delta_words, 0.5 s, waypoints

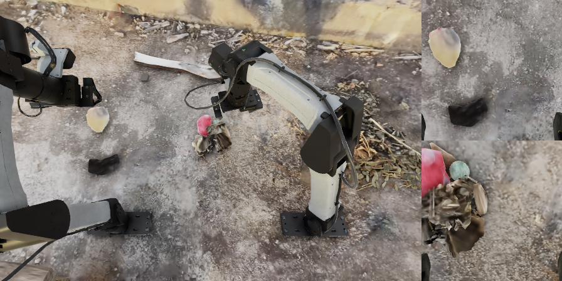R 66 574 396, -1 99 11, 98 -2 22, 98. L -351 426 345, 2 88 47, 100 -2 0, 98. Camera 733, -2 89 46, 100 2 0

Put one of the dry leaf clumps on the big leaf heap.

R left 58 down 28 away 3 tipnear 6 ccw 2 tipright 1
